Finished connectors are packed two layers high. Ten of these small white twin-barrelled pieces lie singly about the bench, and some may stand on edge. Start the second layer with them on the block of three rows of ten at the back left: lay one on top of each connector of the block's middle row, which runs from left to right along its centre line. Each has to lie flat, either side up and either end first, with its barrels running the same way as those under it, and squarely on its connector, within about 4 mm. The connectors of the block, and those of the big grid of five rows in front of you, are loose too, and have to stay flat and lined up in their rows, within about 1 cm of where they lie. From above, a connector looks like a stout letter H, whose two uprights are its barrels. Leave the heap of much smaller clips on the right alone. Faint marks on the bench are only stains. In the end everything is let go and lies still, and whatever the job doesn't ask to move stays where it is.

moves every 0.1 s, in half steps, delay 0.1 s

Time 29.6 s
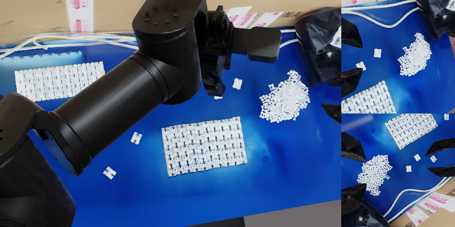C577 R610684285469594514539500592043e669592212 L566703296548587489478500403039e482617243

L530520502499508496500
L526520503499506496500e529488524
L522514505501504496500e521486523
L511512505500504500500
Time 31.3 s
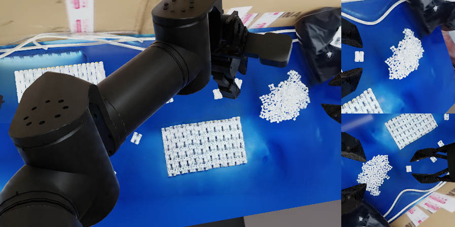C577 R610684285469594514539500592043e669592212 L576711296552584484470500405039e493613250

hold
hold
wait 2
L502508500
L502514500
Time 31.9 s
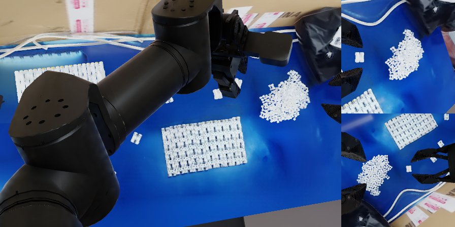C577 R610684285469594514539500592043e669592212 L576711297552584484470500405039e494613250

L504514499
L504512499
L504512499
L502514500
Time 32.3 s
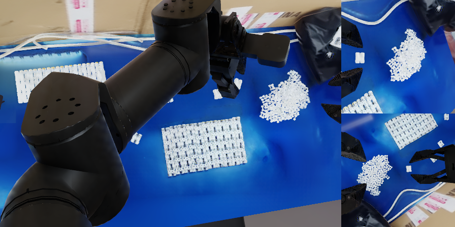C577 R610684285469594514539500592043e669592212 L577713297552584484470500404039e496613250

L498510502
L494506501
L500502500500502500473
L502500500498502500473
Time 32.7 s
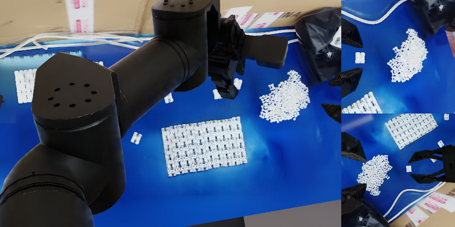C577 R610684285469594514539500592043e669592212 L577715297552584485471501404036e496610253

L500500500498502500480
L502500502500502500492e501506492
L502502500500500500494e501508490
L507500495496498499494
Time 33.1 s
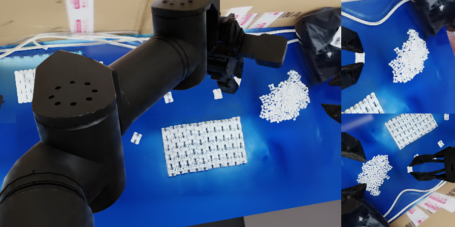C577 R610684285469594514539500592043e669592212 L576715297552584485470501405019e496610253

L502500496498500500494
L498500502500502502504
hold
Le501506494
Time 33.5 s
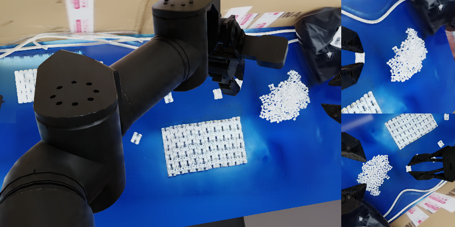C577 R610684285469594514539500592043e669592212 L577715297552584484471500404019e496610253

Le501506492
Le501506492
L500482500
L500464500
L480450501500494498500
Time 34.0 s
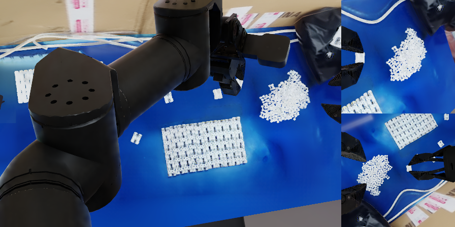C577 R610684285469594514539500592043e669592212 L577712296551584484471499404019e493610254

L457446503502488498500
L437460502502488500500
L437470500500490498500
L434480500500488498500
